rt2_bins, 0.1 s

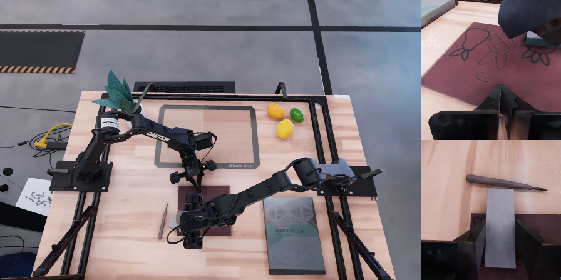R -173 105 30, -1 61 -80, 100 2 0, 33. L -47 53 18, -78 -30 -56, -35 94 -3, 0. Camera -311 10 1001, 43 0 -90, 2 -100 1

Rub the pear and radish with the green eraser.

0 128 131 128 129 128 129 255 128 128 128 128 128 128 255
